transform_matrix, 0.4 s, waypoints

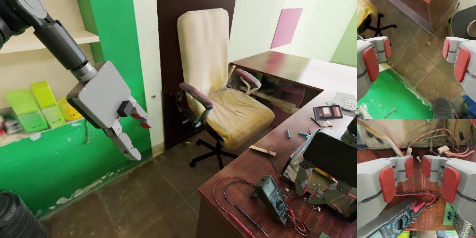R 412 -458 31, 0 1 -100, -83 -56 -1, 23. L 501 125 216, 18 -33 -93, -93 24 -27, 106. Base. Camera 73 2 607, 82 0 -58, 0 -100 0
right matrix: 0.556 -0.831 0.005 0.412 -0.831 -0.556 0.013 -0.458 -0.008 -0.011 -1.000 0.031; gripper: 0.023
left matrix: -0.315 -0.932 0.181 0.501 -0.911 0.243 -0.333 0.125 0.267 -0.270 -0.925 0.216; gripper: 0.106
base: 0.000 0.000 0.000

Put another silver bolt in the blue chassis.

right matrix: 0.554 -0.832 0.006 0.413 -0.832 -0.554 0.014 -0.458 -0.008 -0.012 -1.000 0.029; gripper: 0.027
left matrix: -0.316 -0.931 0.182 0.501 -0.911 0.244 -0.334 0.125 0.266 -0.271 -0.925 0.216
